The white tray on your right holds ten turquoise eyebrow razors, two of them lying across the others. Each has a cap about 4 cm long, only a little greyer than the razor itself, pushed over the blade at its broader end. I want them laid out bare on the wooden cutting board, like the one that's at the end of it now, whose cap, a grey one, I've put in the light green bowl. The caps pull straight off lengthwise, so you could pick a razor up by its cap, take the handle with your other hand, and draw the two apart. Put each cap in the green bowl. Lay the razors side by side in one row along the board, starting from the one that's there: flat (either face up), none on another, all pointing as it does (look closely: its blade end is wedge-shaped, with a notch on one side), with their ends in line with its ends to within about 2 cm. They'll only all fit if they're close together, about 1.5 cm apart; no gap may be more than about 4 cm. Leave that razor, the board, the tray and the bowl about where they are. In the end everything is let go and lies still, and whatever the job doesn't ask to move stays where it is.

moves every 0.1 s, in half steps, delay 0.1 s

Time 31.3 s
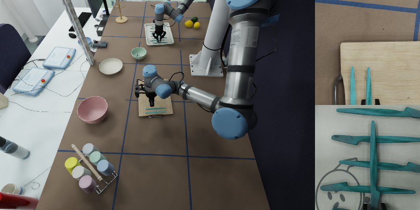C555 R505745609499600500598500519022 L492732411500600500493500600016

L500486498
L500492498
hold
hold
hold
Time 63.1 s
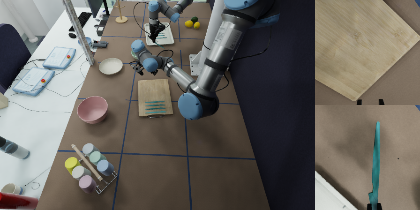C555 R494727578500600500429500429010 L495718476524593526427500568027

R544502300500644500490 L525500783504380498500
R537500332500622500490 L522498743504398498500
R533500361500600500490 L520498699504416500500
R522500405500568500490 L515498634502444500500
R516500439500542500490 L511500584502466500500
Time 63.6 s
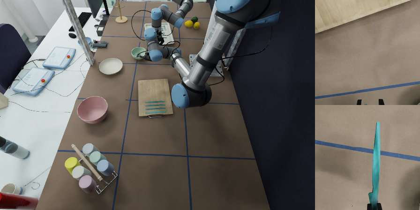C555 R500727551500600500400500490010 L497718513507593536402500520027

R509502466500522500490 L508502546500480500500
R505502482500510500490 L505502524500490500500
R504502490 L502504512
R504502496 L502504506
L502504502
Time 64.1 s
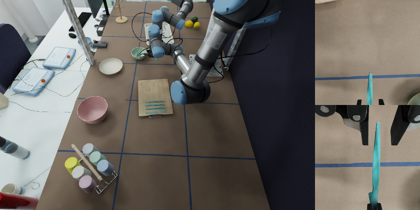C555 R501727545500600500400500505010 L498718520503593537400500508027

hold
hold
hold
hold
hold
